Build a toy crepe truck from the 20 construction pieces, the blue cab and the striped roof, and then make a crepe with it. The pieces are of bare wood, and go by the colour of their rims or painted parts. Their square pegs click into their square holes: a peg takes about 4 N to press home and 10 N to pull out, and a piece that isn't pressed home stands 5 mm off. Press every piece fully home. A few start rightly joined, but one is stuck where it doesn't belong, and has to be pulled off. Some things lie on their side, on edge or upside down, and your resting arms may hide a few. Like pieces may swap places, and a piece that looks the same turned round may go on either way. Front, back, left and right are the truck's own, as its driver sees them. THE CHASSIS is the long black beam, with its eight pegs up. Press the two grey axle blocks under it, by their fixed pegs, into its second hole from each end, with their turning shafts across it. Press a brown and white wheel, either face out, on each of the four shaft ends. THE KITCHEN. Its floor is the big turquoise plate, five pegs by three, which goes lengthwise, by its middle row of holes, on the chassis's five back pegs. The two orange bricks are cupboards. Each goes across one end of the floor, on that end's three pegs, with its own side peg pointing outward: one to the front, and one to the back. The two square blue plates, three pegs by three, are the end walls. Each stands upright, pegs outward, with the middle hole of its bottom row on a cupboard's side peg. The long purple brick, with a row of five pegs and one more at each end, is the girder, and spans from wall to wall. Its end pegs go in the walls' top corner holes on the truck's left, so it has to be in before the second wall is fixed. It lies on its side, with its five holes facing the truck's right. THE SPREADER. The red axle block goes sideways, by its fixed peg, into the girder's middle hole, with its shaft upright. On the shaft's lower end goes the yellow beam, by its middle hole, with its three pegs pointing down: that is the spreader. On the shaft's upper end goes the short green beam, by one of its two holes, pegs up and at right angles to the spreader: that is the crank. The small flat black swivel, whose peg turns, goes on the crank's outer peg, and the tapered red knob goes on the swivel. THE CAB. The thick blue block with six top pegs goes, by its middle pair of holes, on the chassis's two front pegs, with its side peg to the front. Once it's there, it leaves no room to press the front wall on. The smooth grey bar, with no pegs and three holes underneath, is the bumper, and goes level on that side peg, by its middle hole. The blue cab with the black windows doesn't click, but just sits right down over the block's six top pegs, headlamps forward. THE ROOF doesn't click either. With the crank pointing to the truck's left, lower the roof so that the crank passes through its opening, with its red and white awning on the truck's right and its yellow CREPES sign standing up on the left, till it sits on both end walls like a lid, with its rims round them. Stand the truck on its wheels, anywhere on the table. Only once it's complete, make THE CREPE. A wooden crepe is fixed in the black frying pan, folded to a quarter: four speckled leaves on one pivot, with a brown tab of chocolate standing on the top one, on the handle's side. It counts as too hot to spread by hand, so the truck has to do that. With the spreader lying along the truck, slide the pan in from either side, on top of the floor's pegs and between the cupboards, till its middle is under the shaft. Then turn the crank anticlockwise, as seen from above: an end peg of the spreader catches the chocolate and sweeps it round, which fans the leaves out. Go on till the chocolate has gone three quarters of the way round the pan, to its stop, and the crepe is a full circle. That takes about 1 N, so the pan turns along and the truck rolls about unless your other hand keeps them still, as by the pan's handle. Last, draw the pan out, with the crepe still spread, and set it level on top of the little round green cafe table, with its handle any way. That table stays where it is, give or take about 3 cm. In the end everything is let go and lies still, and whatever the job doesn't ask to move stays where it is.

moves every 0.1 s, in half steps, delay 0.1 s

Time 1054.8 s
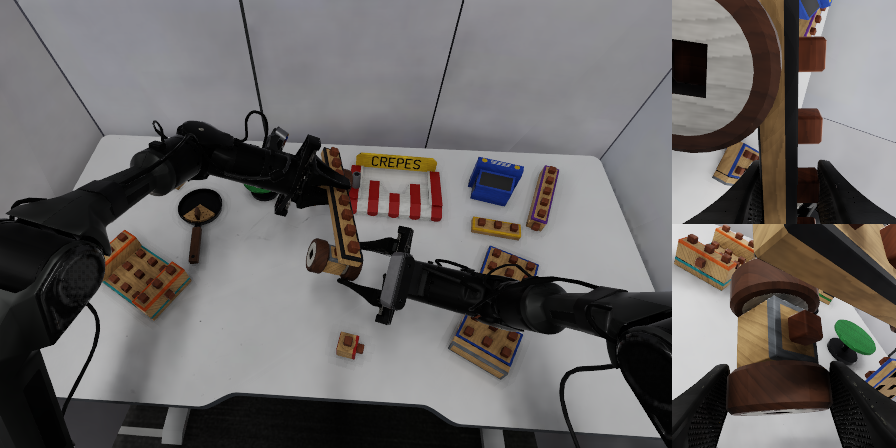C556 R500638324412523541526452584051 L505629351589545503543412519027

R493476488505494508490
R493478490504494506490
R493478490504494506490
R493482492504496506490
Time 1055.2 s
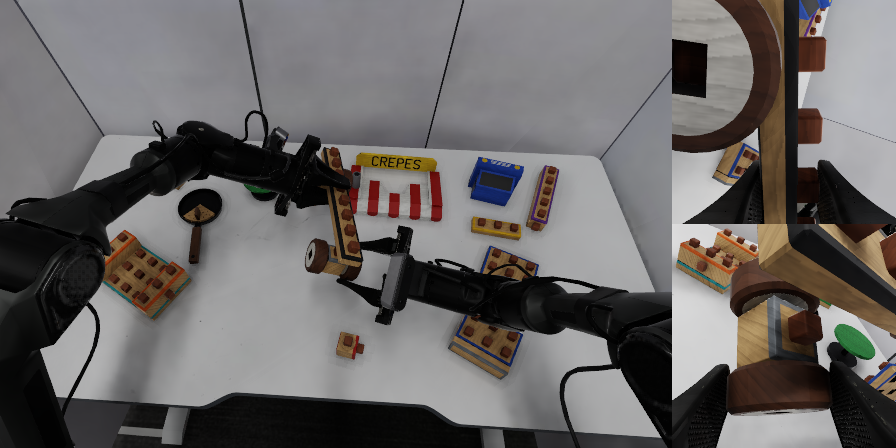C556 R500637323411522540526451584051 L505629351589545503543412519027

R496486496504498504490
R498492498
hold
hold
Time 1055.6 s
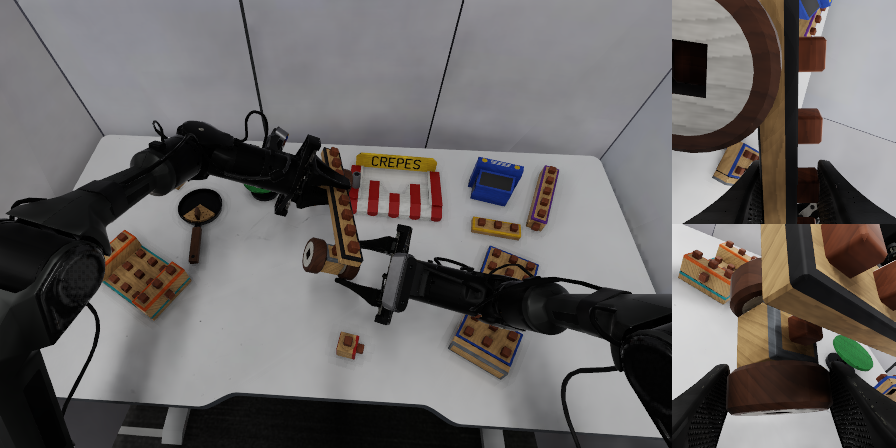C556 R499635323410520539525450583051 L505629351589545503543412519027

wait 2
L498506498
L496512496
L494516496
L494514500
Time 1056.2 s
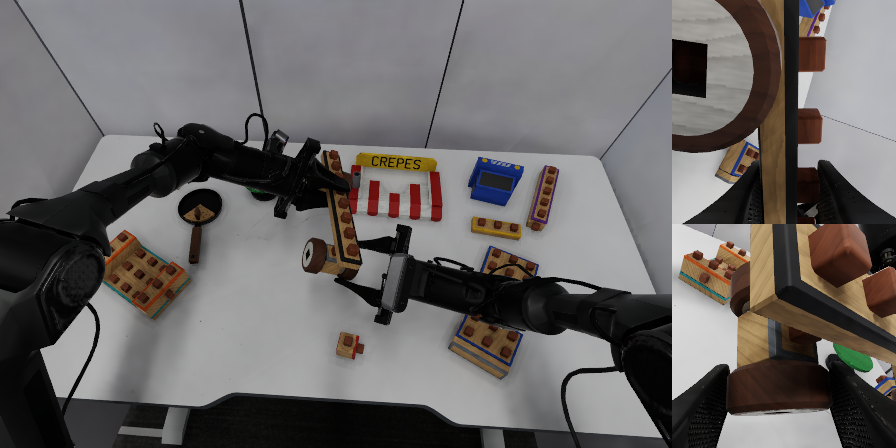C556 R499634323410520539525450583051 L504631350589545503544412519027

L494512502
L494510502
L496506502
hold
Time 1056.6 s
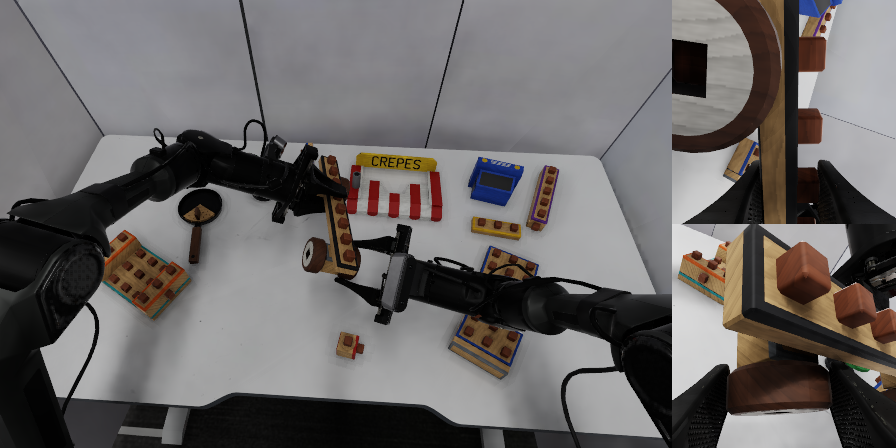C556 R499634323410520539526450583051 L503633349589545503544412519027

hold
hold
hold
hold
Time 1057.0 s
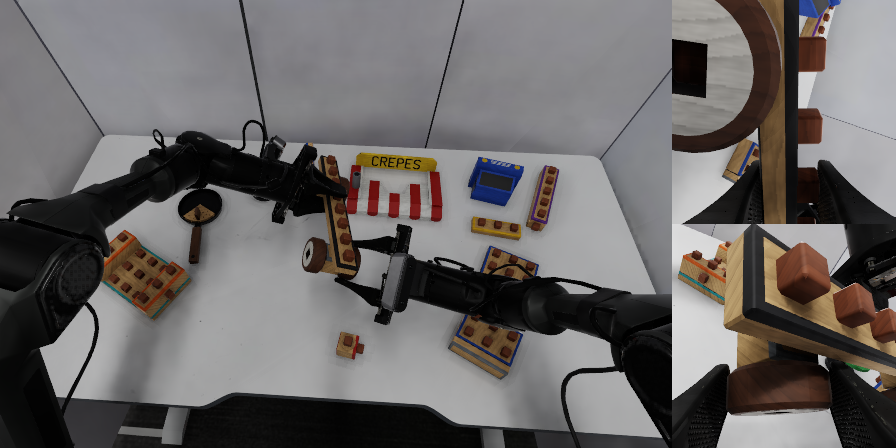C556 R499634323410520539526450583051 L503633349589545503544412518027

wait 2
L504494506
L509488509
L503500508488494501490
L492512503476488500490
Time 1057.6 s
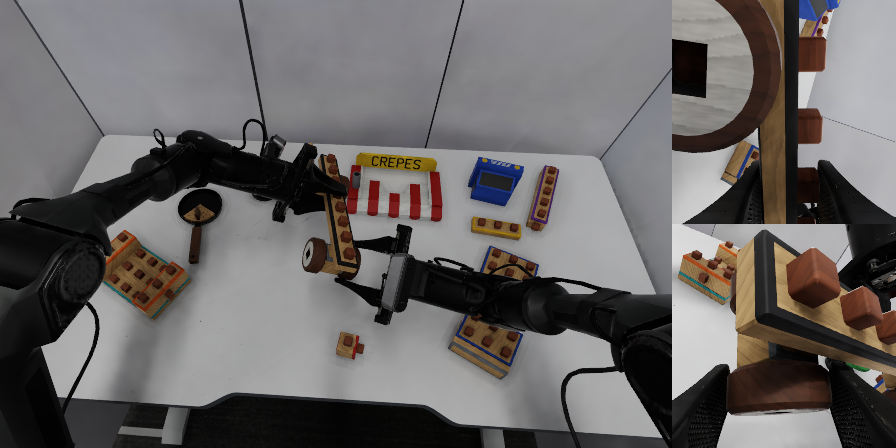C556 R499634323410520539526450583051 L503633351589544504543412519027

L486524497466484499490
L482532495462482499490
L482532497462482499490
L486528497466484499490
